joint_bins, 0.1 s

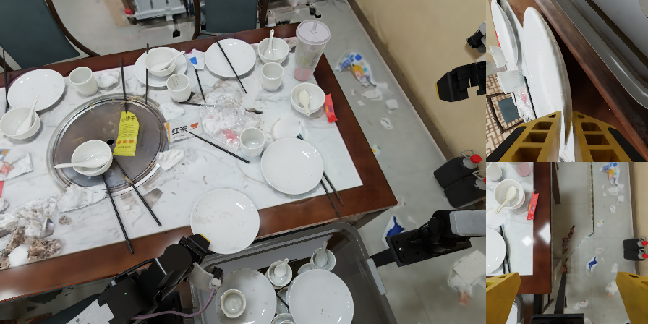R joints -12 75 98 -84 -5 -10, 270 -430 314, 48 -2 -88, -1 -100 1, 94. L joints -63 36 6 -12 -10 82, 129 198 49, 49 -58 -65, -40 51 -76, 9. Camera -37 137 811, 43 -11 -90, -24 -97 0

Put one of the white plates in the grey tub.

128 128 128 128 128 128 255 127 127 128 128 127 127 0
